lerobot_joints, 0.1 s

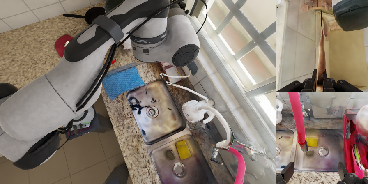R joints -4 -63 -7 -161 -1 127 -9, 355 -330 394, 49 2 -87, 1 -100 -2, 88. L joints 74 -30 -63 -115 46 130 93, 592 442 563, 33 88 -34, -94 34 -1, 13. Camera 296 9 978, 11 27 -95, 92 -39 0
{"right_j1.pos": -3.6, "right_j2.pos": -63.1, "right_j3.pos": -7.4, "right_j4.pos": -160.8, "right_j5.pos": -1.1, "right_j6.pos": 126.7, "right_j7.pos": -9.1, "right_grip.pos": 100, "left_j1.pos": 73.7, "left_j2.pos": -29.7, "left_j3.pos": -63.1, "left_j4.pos": -114.8, "left_j5.pos": 45.7, "left_j6.pos": 129.8, "left_j7.pos": 92.5, "left_grip.pos": 15}

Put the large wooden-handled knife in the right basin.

{"right_j1.pos": -3.6, "right_j2.pos": -63.1, "right_j3.pos": -7.4, "right_j4.pos": -160.8, "right_j5.pos": -1.1, "right_j6.pos": 126.7, "right_j7.pos": -9.1, "right_grip.pos": 100, "left_j1.pos": 72.5, "left_j2.pos": -30.6, "left_j3.pos": -62.4, "left_j4.pos": -115.3, "left_j5.pos": 44.7, "left_j6.pos": 129.2, "left_j7.pos": 93.6, "left_grip.pos": 0}
